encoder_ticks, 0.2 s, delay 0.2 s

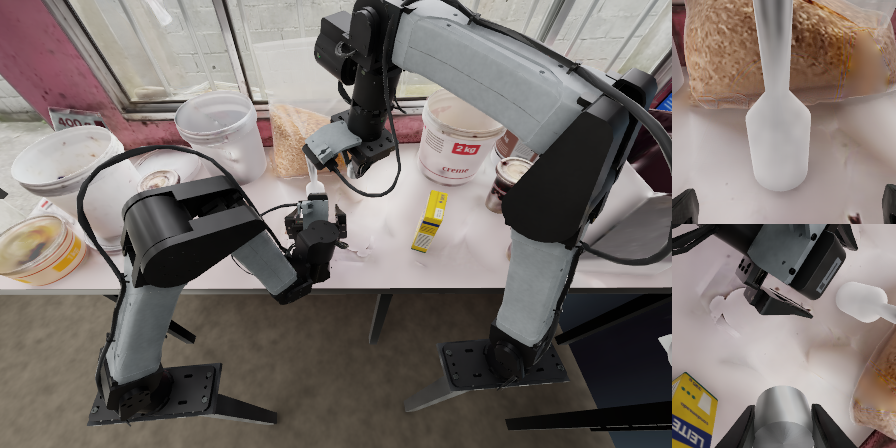R joints 37 110 117 -87 -2 -85, 307 -75 234, 12 13 -98, 84 51 17, 27. L joints -57 128 47 65 -54 -13, 356 9 61, 99 -4 -16, -4 -100 0, 90. Camera -87 -20 584, 60 -2 -80, -8 -100 -3
2467,3295,3383,1052,2027,1086,27,1397,3505,2580,2791,1435,1899,90

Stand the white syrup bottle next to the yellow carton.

2473,3297,3383,1003,2050,1069,0,1400,3532,2595,2810,1412,1913,90
